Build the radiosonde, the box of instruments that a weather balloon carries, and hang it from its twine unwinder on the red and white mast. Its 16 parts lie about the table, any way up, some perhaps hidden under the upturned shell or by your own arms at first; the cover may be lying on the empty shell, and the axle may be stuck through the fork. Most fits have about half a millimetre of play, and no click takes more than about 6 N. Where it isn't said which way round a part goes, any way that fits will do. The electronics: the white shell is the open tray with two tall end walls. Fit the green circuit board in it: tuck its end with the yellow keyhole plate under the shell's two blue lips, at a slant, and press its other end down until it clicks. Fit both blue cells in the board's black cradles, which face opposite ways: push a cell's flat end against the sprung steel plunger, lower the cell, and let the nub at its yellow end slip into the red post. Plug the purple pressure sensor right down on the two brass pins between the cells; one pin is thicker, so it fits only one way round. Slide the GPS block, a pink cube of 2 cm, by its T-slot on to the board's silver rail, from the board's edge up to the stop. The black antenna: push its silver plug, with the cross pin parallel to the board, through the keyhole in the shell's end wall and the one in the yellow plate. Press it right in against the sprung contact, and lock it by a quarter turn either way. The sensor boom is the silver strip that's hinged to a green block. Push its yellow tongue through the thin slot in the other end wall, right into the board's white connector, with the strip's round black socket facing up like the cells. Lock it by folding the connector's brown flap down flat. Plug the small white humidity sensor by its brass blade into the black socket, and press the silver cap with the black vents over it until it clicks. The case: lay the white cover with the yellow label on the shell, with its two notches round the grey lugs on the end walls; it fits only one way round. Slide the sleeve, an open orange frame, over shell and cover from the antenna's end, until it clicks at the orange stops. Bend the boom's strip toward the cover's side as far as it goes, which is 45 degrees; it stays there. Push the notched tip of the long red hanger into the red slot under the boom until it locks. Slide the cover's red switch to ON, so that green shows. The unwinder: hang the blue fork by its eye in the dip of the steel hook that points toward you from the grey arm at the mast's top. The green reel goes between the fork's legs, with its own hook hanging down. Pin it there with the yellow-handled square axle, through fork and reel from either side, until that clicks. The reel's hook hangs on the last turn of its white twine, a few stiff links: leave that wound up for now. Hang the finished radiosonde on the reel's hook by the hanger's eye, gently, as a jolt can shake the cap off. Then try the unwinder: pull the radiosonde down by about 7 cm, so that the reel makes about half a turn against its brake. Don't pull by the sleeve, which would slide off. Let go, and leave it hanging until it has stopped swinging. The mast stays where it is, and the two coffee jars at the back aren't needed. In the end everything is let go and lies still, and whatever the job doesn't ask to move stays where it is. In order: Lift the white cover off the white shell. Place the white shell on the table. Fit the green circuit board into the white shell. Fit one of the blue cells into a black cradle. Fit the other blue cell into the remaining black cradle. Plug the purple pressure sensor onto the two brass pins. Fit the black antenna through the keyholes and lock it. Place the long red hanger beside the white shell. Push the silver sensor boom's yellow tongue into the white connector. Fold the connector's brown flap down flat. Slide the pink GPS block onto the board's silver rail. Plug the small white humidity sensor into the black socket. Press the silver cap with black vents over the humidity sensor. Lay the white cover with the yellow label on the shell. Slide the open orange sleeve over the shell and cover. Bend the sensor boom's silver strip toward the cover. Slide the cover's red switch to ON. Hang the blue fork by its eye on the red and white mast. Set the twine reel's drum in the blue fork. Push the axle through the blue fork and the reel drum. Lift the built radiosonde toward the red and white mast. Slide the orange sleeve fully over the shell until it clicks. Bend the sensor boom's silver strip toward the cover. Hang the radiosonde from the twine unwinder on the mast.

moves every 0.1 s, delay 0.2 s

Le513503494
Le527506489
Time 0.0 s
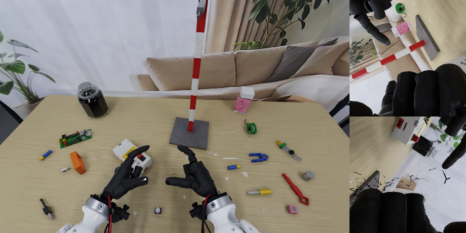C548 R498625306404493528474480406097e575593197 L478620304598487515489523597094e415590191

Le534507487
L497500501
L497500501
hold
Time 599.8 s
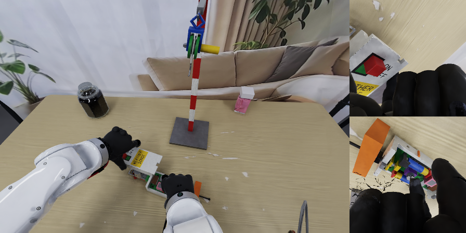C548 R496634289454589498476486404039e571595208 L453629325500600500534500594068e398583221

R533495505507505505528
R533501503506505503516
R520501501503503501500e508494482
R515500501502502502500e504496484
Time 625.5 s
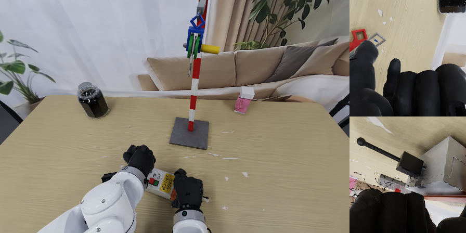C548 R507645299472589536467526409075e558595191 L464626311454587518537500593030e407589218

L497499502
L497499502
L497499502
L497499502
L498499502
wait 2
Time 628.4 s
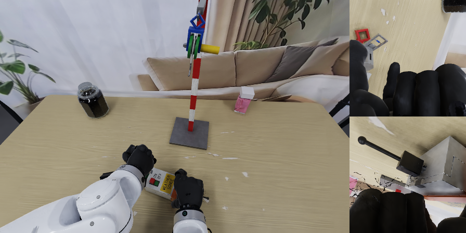C548 R508645298473590535467525409075e558595191 L464625310459590514538503592052e395576233

R500498503497499500490 L500495492489503485500
R500498503497499500490 L500495492489503485500
R500498502497499500490 L499496492489502485500
R500497502497499500490 L499496494489501485500
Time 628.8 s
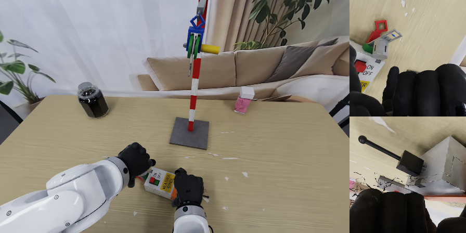C548 R508645299472591532468522408075e559596192 L465624307478597501544509589060e389571231

R500497502497499500490 L499498494489501485500
R500498503497500500490 L499499494490501485500
R500498503497500499490 L498499494490500485500
R500497503497499499490 L498499494489499485500
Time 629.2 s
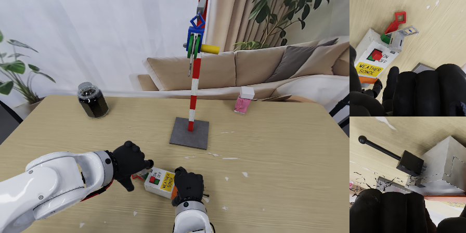C548 R508645300471592528469518407075e559596194 L467622302503598483550514585060e384566227

R500496503497499500490 L499500495490498485500
R500496502 L499501495490498485500
R500497502498499500490 L499501493489498484500
R500497502497499499490 L499501494490497484500
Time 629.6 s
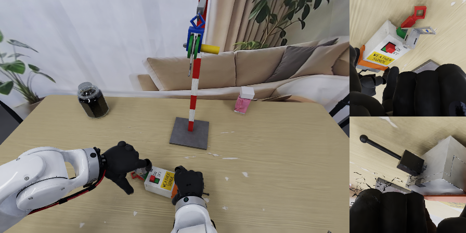C548 R508644301472593524469515406075e559596195 L468621299525591468553515584060e381563225

R500497503497499499490 L499501495490496485500
R500497503497500500490 L499502494489495485500
R500497503497500500490 L499502495490495484500
R500496503 L500502494490495484500
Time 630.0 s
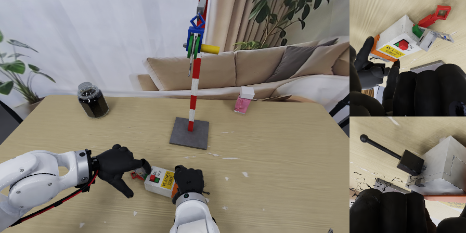C548 R508644301472594520470511405075e559597197 L468621297547577457553515584060e380563222

R500496503498499500490 L501502494489494485500
R500497502497499500490 L501502494489494485500
R500496503497499499490 L501502495490493485500
R500497503 L501502495490492485500
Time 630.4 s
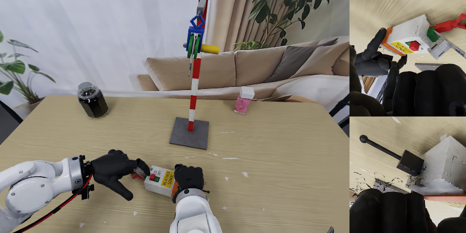C548 R508643302471594517471509405075e559597198 L469621295564560451550516585060e381564220

R500497503498500499490 L502502494489492485500
R500497502497500500490 L502503495489492486500
R500496502497500500490 L502503495489491487500
R500496503497499499490 L502503495489491487500
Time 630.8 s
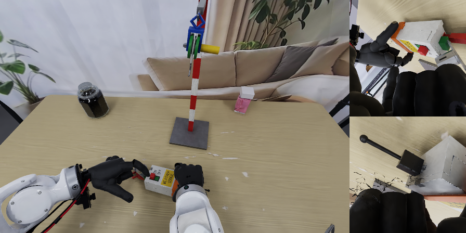C548 R508643302472595513472505404075e558597200 L470620293581533452544519588060e382567217

R500497503 L502503495489491487500
R500497503498500500490 L502503495489490487500
R500497502497500500490 L502503495488490487500
R500496502497499499490 L503503495488490488500
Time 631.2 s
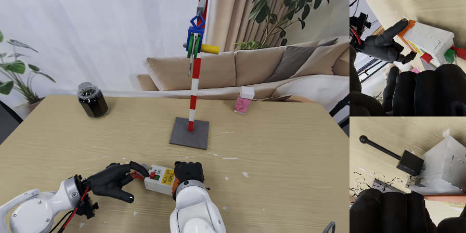C548 R508642303472596510472502404075e558597202 L471621291591510460536525590060e383569214

R500496502497499499490 L503503496488489489500
R500497502 L503503495487489489500
R500497503498500500490 L504502495487489489500
R500497503497500500490 L504502496487489490500
